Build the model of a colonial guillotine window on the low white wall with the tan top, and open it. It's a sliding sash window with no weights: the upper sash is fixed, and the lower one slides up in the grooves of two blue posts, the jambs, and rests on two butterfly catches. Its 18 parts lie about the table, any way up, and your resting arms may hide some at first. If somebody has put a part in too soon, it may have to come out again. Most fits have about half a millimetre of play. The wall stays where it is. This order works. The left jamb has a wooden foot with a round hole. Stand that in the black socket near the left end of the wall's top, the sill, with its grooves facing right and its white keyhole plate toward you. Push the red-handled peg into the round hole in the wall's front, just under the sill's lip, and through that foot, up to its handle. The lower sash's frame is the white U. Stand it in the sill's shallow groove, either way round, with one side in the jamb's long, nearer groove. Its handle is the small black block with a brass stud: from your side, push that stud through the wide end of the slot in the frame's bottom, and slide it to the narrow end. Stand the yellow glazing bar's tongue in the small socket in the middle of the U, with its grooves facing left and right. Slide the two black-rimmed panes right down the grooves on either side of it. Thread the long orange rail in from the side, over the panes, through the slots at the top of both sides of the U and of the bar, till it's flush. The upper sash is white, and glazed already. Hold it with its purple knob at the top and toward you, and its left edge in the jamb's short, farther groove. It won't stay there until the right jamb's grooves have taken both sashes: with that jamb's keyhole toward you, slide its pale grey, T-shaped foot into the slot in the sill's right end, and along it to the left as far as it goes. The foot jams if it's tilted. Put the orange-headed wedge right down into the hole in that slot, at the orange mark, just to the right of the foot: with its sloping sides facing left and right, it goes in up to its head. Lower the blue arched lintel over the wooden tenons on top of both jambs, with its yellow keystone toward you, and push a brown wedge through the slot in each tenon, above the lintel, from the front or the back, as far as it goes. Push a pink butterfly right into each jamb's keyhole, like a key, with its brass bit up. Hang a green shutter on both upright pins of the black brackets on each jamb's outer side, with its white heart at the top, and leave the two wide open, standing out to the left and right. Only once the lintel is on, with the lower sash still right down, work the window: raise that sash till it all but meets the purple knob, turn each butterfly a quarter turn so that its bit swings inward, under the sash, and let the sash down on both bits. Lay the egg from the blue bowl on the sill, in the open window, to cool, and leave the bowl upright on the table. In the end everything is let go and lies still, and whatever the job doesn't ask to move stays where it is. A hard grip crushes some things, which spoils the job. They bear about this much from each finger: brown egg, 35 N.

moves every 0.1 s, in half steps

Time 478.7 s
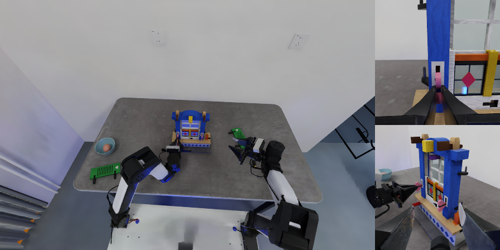C550 R555661357419513558558503581050 L487691383505501600600499495006

L498500506500500502513
L500500504500500500510
L506500498
L506498498
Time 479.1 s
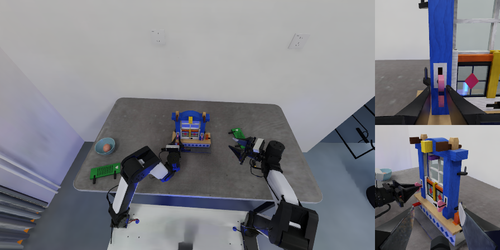C550 R555661357419513558558503581050 L487691384504501600600500496017

hold
L501498488
L499498478
L497496478
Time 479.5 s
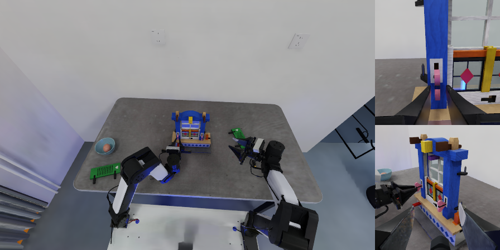C550 R555661357419513558558503581050 L488692381506502600600500494017

L495494482
L487496489498500502500
L485496491496502504500
L482498495496502504500
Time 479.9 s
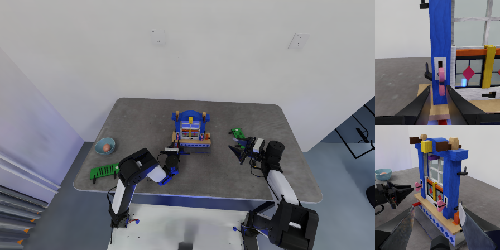C550 R555661357419513558558503581050 L486692379507503600600502493017

L482502495494504506500
L478502495492506506540
L476502493490508509540
L472504491488508509540
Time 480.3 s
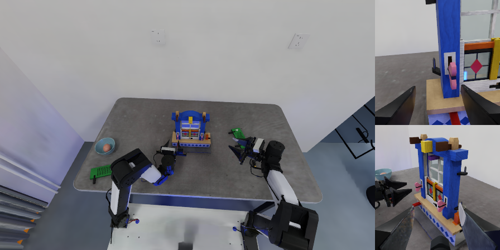C550 R555661357419513558558503581050 L481692378511509599599507489057

L469506490488508509531
L461510488485510511519
L453512486483514515507
L445514483479516517500
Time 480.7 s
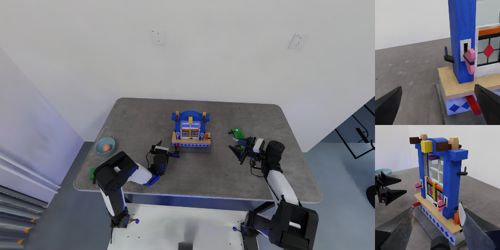C550 R555661357419513558558503581050 L473694375516519597597513481081

L443518481475518521500
L439520477473522523500
L435526475471522526500
L459520482481516517500
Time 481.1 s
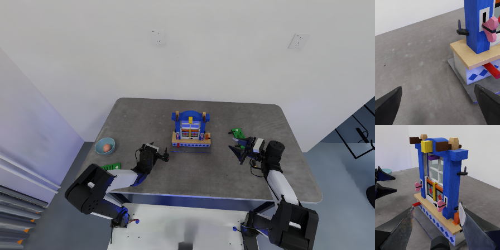C550 R555661357419513558558503581050 L460696371523537590592521468081

L461520480479516517500
L445516479477520519500
L459512484483514515500
L461516480481516515500
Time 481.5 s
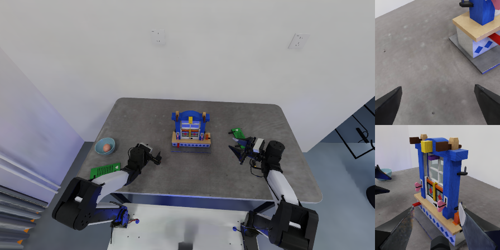C550 R555661357419513558558503581050 L452699368527551582586525456081

L447512479479520519500
L459508482485514515500
L461512478481518515500
L447510477477520517500
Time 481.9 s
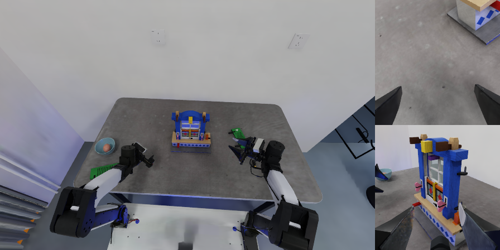C550 R555661357419513558558503581050 L442702365528564572579527445081

L459506482483516513500
L461510478483518515500
L447510477479520519500
L459506480485516515500
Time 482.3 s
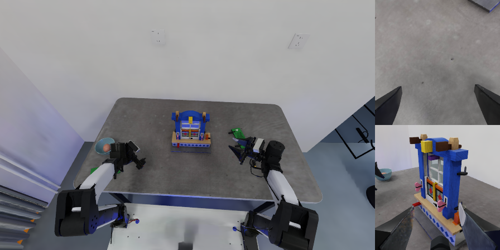C550 R555661357419513558558503581050 L433703362527573562572527436081

L459510476483518515500
L445510475477520517500
L457504482485516513500
L459508476483518513500
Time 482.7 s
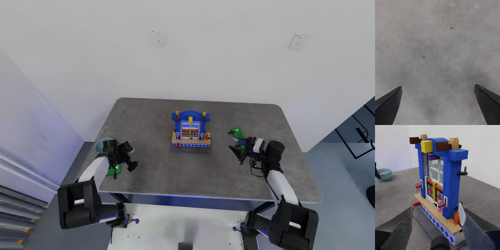C550 R555661357419513558558503581050 L423706358524584548562524425081

L447508475479522517500
L459504480483516513500
L457508476481516515500
L443510475477520519500
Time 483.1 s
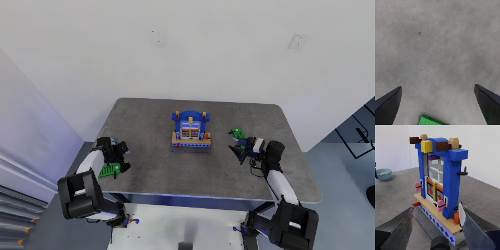C550 R555661357419513558558503581050 L415707355522590537553520418081

L453506478483514515500
L455508476481516515500
L443508475477520517500
L455506478483514515500
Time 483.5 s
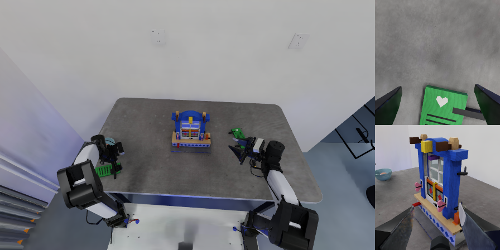C550 R555661357419513558558503581050 L404709352515596522542514411081

L459506476483514513500
L457506480483514513500
L453506478481514515500
L473502483488510509500
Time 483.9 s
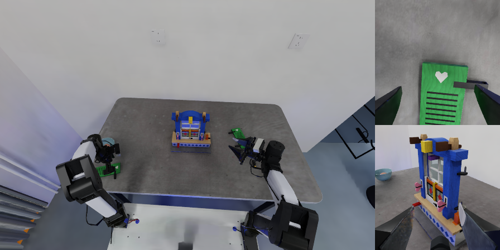C550 R555661357419513558558503581050 L396711348507599510533508406081

L477502485490508507500
L477502487490508507500
L477500487488508507500
L483500487490506505500
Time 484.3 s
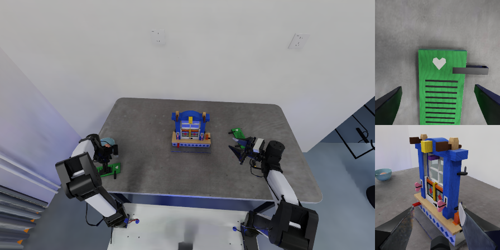C550 R555661357419513558558503581050 L391711347503600505528504404081

L485500487492504504500
L485500489492504504500
L485500491492504504500
L485500489492506504500
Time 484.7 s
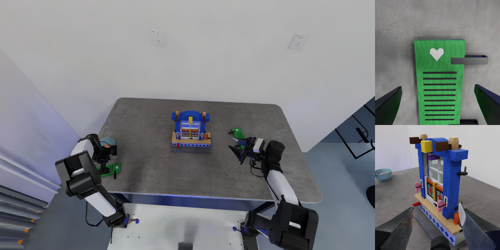C550 R555661357419513558558503581050 L389712346500600501525501403081

L489498491494504502500
L496498492
L500498494
L502498494
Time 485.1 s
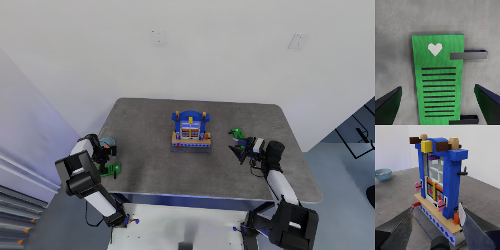C550 R555661357419513558558503581050 L388712345499600500524500403081

L502498494
L502498494
L500498496
hold
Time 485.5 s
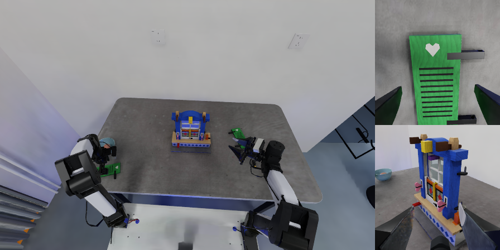C550 R555661357419513558558503581050 L388712344499600499524499403081

hold
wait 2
L500514502
L498526502
L498526502
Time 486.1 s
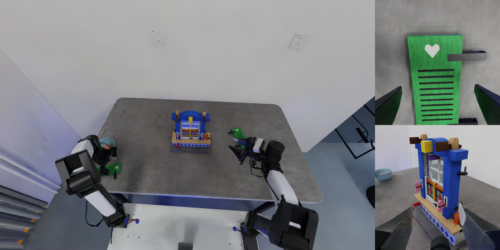C550 R555661357419513558558503581050 L388714344499600498524499403081

L498522504
L498520502
L500520502
L500518502
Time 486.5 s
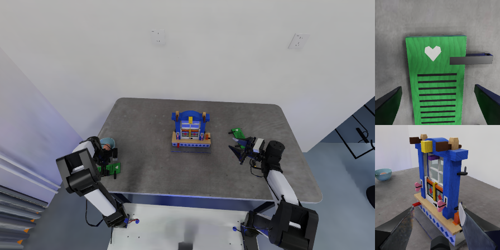C550 R555661357419513558558503581050 L387717345499600499524499403081

L500514502
L500514502
L500516502
L500516500
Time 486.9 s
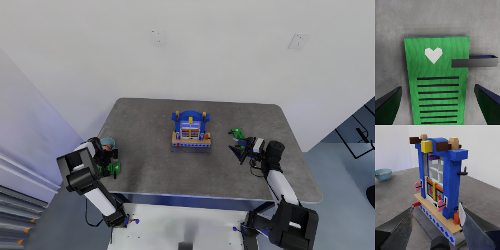C550 R555661357419513558558503581050 L387720345499600499524499403081

L500510500
L500506502
L500504502500500500460
L502504500500500500460
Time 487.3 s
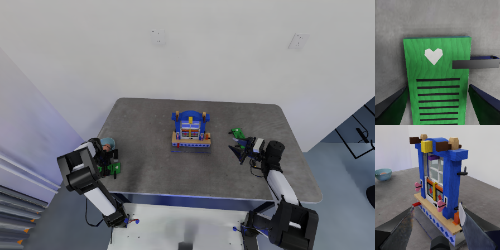C550 R555661357419513558558503581050 L387720345499600499524499403068

L500504500500500500460
L500504500500500500460
L502502500500500500460
L502502500500500500460
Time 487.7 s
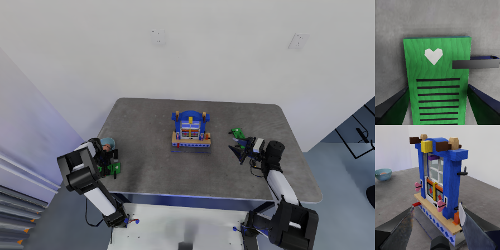C550 R555661357419513558558503581050 L387720345499600499524499403064

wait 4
L500480500
L500458500
L519424511508494494490
L533402522515488487490
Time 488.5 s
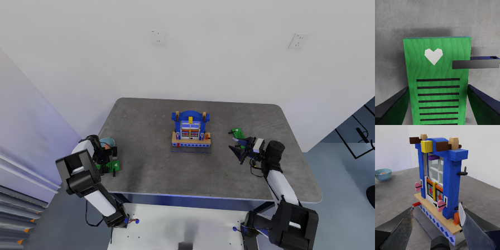C550 R555661357419513558558503581050 L389712346500600502525502403064

L552394529521482479490
L558392531523480477490
L562390533525480475490
L560390535525480475490
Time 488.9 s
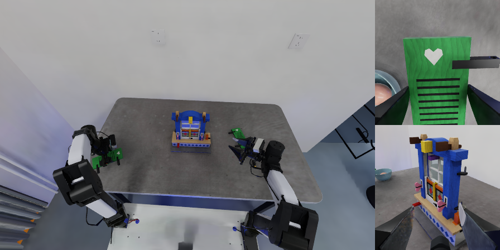C550 R555661357419513558558503581050 L398692353511598518537513408064

L562412537525478475490
L564434537527478475490
L562456541529476474490
L561466547531476474490
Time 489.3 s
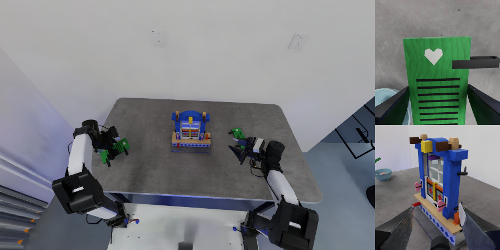C550 R555661357419513558558503581050 L410683360522591535551520416064

L561470551533476474490
L559468553533476474490
L559466553535476474490
L557464553535476474490
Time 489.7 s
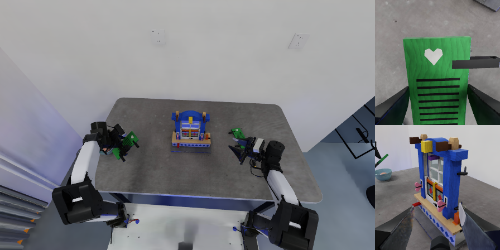C550 R555661357419513558558503581050 L421681368528580554565525429064

L557462555535476474490
L557460555535476474490
L553458555537474474490
L551456555537472474490
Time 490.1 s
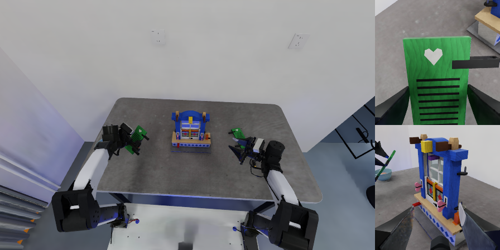C550 R555661357419513558558503581050 L433678376530564570578526443064

L551454555537472474490
L549452555537472474490
L547450556539472474490
L547450554539472474490
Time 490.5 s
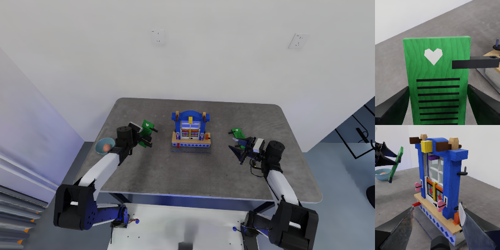C550 R555661357419513558558503581050 L444675384527546585589522460064

L549450551539474474490
L549450551539474474490
L547452550539472472490
L543454548539472472490
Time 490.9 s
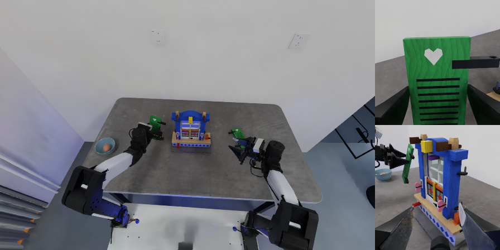C550 R555661357419513558558503581050 L456673392519527594596515476064

L524458531529480480490
L517458527525482483490
L522458529527482483490
L525466527525484483490
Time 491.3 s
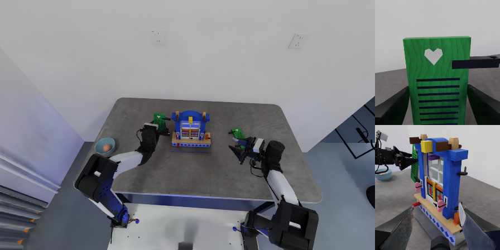C550 R555661357419513558558503581050 L461672397513515598598510486064

L515466519521488485490
L509466514517490487490
L511470509513492489490
L512474507512492491490
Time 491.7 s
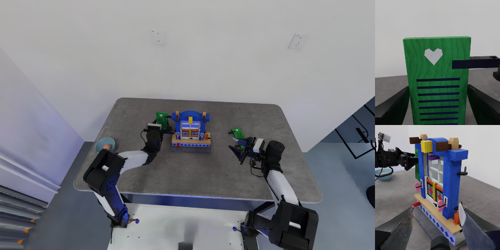C550 R555661357419513558558503581050 L465671399509507599599505491064

L510476507512492491490
L508476508512492491490
L510476507510494491490
L510478505510496493490
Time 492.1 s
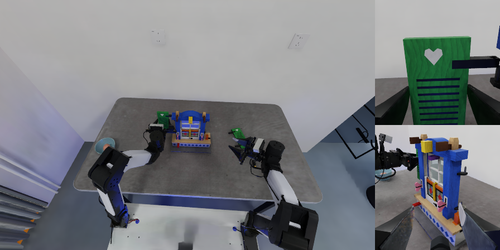C550 R555661357419513558558503581050 L467670400504504600600503496064

L506478504508498496490
L506480502508500496490
L506480502506500496490
L506478502506502496490
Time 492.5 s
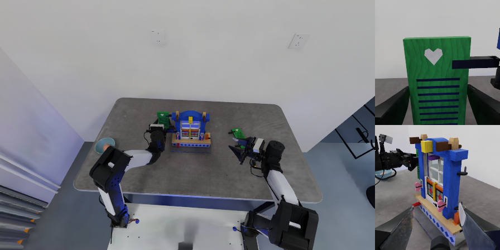C550 R555661357419513558558503581050 L467670400503503600600502497064

L506478502506502496490
L506480502506502498490
L506480502506502498490
L504486502
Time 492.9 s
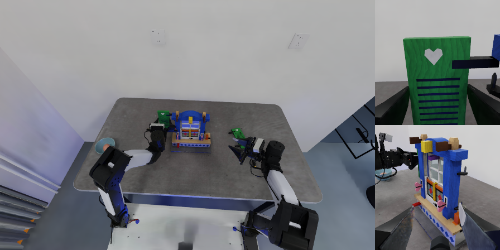C550 R555661357419513558558503581050 L468669400504501600600502496064

L500494500
L492500500
L492500500
L494500500
L496500500
L496502500
hold
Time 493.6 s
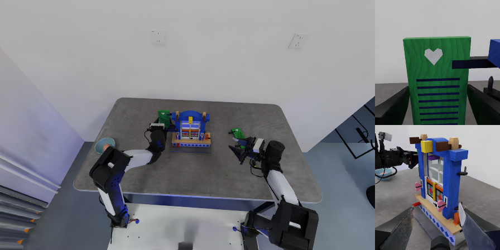C550 R555661357419513558558503581050 L468667400505500600600501495064

hold
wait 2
L500502498500502500490
L500502496498504500490
hold
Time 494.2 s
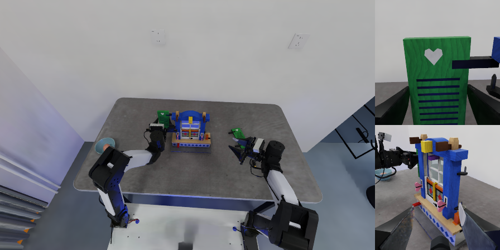C550 R555661357419513558558503581050 L467668400504501600600501496064

hold
L504504500
L502504500
L502504500
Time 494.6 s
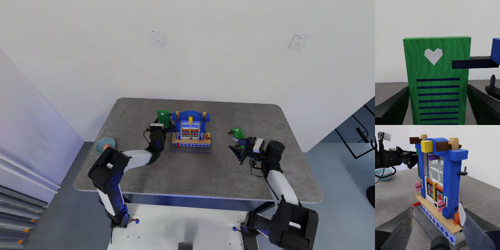C550 R555661357419513558558503581050 L468668400505501600600501495064

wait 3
L502500500
L502500498
hold
hold
L502504500
L502510500
L500512500
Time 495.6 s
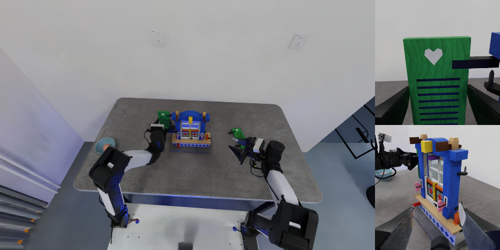C550 R555661357419513558558503581050 L468669400506502600600502494064

L500512500
L500512500
L498514500
L498508500
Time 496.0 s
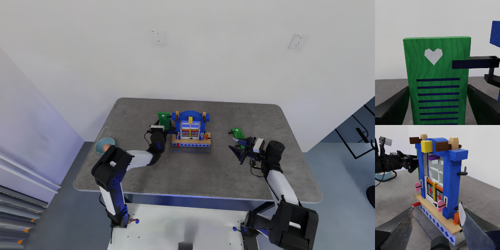C550 R555661357419513558558503581050 L468671400506502600600501494064

hold
hold
hold
L498506500
L498512500500502500490
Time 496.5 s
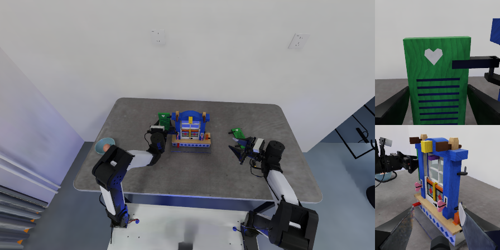C550 R555661357419513558558503581050 L468672400506501600600501494064

L500514500
L500514500
L498510500
hold
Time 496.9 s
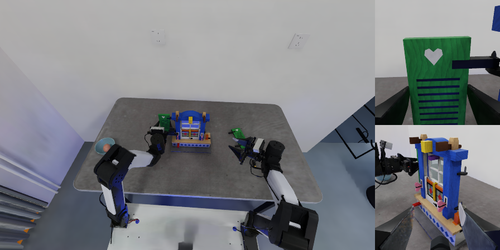C550 R555661357419513558558503581050 L468674400507502600600501493064

hold
hold
L500500500500500500514
L500500500500500500513
